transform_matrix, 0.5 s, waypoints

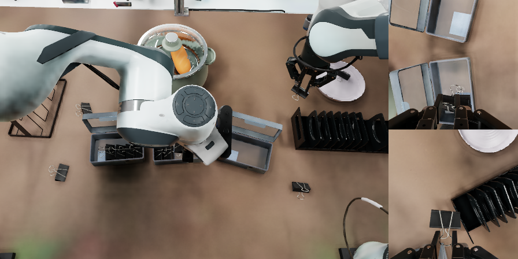R 471 -349 184, -13 -7 -99, -45 -89 12, 19. L 326 -17 135, 27 0 -96, -96 6 -27, 21. Camera -8 2 863, 45 -4 -89, -2 -100 4
right matrix: 0.886 -0.445 -0.126 0.471 -0.456 -0.888 -0.068 -0.349 -0.081 0.117 -0.990 0.184; gripper: 0.019
left matrix: -0.057 -0.961 0.272 0.326 -0.998 0.060 0.000 -0.017 -0.017 -0.271 -0.962 0.135; gripper: 0.021

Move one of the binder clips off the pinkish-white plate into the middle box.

right matrix: 0.886 -0.445 -0.127 0.471 -0.456 -0.888 -0.068 -0.349 -0.082 0.118 -0.990 0.184; gripper: 0.000
left matrix: 0.061 -0.954 0.292 0.331 -0.998 -0.054 0.033 -0.027 -0.016 -0.293 -0.956 0.120; gripper: 0.000
